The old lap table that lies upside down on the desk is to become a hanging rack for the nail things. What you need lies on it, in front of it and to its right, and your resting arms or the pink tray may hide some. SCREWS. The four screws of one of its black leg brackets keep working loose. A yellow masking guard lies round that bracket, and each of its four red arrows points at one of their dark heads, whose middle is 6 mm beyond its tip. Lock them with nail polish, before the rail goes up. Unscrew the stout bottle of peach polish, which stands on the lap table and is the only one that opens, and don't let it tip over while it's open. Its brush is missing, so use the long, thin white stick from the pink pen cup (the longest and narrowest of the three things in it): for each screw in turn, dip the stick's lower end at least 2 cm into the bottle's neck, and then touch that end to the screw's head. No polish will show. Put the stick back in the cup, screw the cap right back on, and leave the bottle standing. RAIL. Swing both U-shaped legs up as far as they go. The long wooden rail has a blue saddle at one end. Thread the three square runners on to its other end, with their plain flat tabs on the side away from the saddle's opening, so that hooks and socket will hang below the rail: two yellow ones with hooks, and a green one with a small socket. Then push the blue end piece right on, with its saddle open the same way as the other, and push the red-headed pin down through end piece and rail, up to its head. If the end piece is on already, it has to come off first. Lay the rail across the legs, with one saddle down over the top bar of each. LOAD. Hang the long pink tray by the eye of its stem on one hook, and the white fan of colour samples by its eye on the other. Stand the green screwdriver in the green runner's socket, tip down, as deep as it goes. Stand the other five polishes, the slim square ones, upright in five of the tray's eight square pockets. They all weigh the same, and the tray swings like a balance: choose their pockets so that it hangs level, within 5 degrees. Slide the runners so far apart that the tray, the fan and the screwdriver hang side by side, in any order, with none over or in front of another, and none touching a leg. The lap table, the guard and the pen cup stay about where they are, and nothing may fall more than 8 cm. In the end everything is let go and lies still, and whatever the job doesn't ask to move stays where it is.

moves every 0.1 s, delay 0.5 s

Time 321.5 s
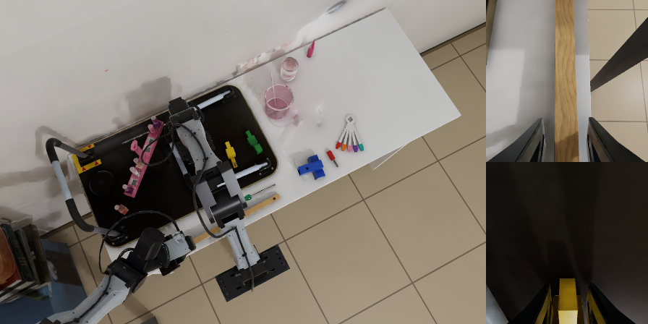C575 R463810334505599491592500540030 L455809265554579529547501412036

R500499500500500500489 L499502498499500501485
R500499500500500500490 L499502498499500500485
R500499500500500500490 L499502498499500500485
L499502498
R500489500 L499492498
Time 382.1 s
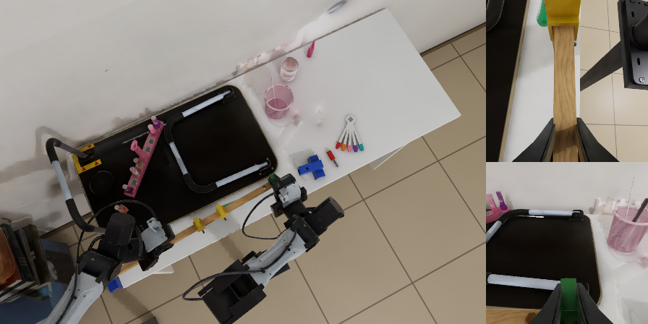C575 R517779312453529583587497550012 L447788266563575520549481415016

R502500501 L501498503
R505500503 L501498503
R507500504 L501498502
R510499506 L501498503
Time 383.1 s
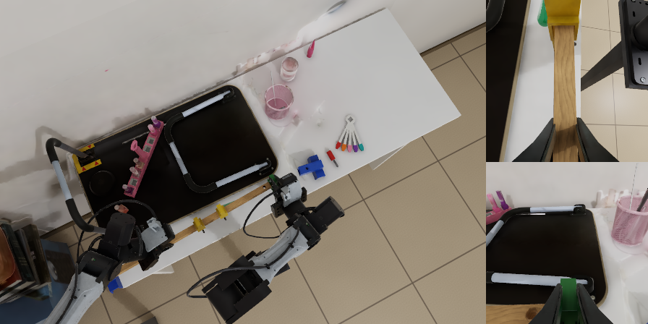C575 R518781312452531582587504550012 L447789267563575520549482415016

R511491506506500493500 L500500497
R511491506506500493500 L500500497
R511491506506500493500 L500500497
R509492505505500494500 L499500497
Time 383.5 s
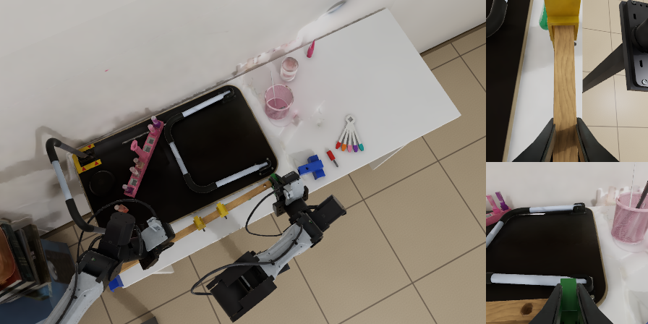C575 R519781312451531582587506550012 L448788267564574522549483414016

R504495501503500496500 L499500498
R500498498502500499500 L499500498
R499499498
R499499498
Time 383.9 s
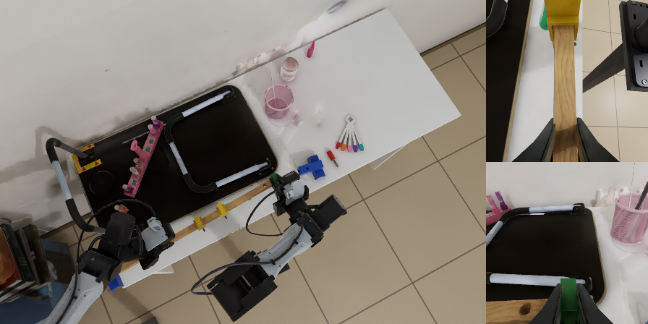C575 R519780313451531582586503550012 L448788267564574522549483414016

R499499498
R499499498
R498498499
R498498499
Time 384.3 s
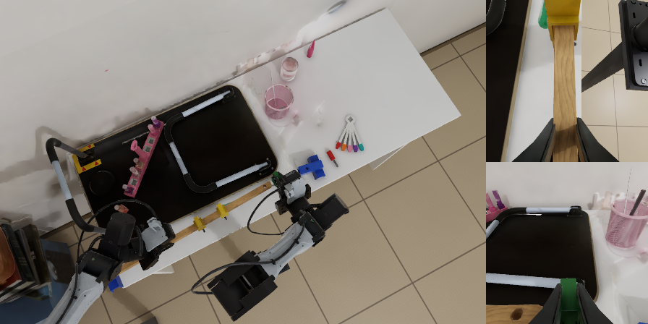C575 R520780313452531582586500550012 L447788267563574521549482415016

R498498499
R498499499
R499500499
R499501499
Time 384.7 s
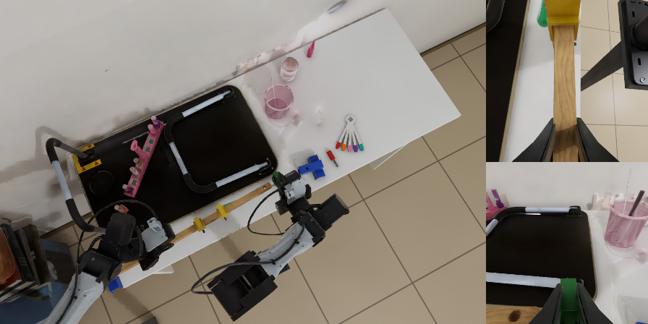C575 R520780313452530582586499550012 L447788267564574520549482415016

hold
R499501499
hold
hold
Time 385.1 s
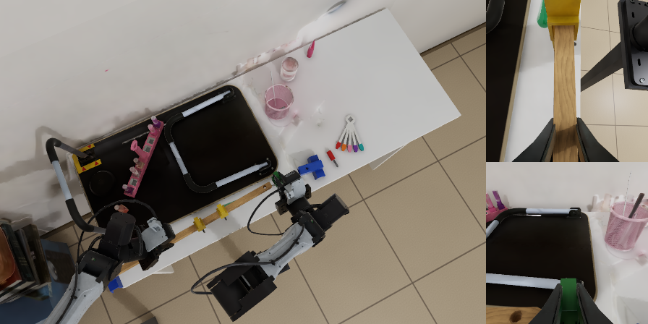C575 R520779313452530583586499551012 L448788267564574520549482415016

hold
R499502499
R498502498
R497502498
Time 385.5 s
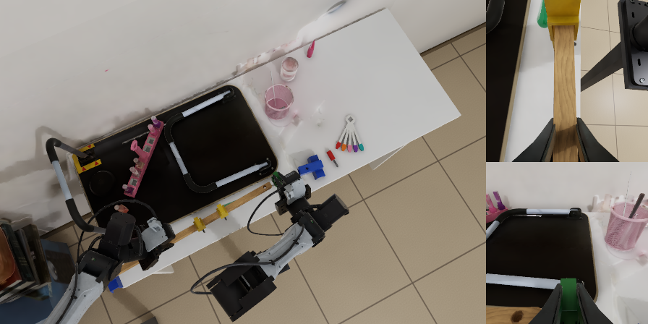C575 R520779313452529583586500550012 L448788267564574520549482415016

R497501498
R497501499
R497501499
R497501499
R497500499
R496500499
R496500499
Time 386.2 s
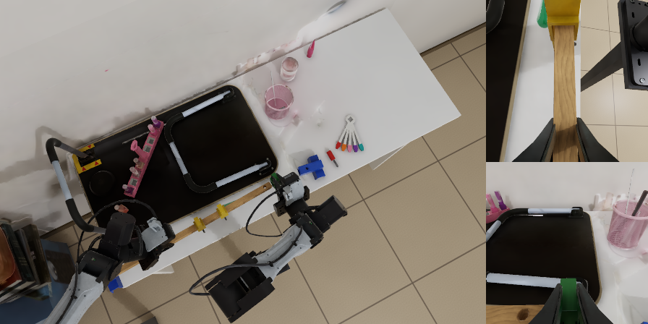C575 R519780312452529583587501550012 L448788267564574520549482415016

R495500499
R496500500
R497500500
hold
